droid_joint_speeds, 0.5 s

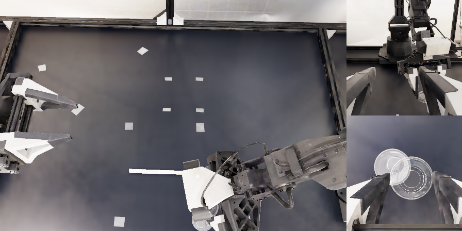R joints 11 1 41 0 24 0, -75 -93 63, -9 40 -91, 98 21 -1, 45. L joints 0 -32 73 1 -46 -1, 3 135 264, 0 -100 8, -100 0 0, 47. Camera -196 -31 697, 44 1 -90, 3 -100 0

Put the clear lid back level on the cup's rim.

[0.08, 0.04, -0.02, 0.00, -0.03, -0.01, 0.41, 0.00, 0.00, 0.00, 0.00, 0.00, 0.00, 0.18]
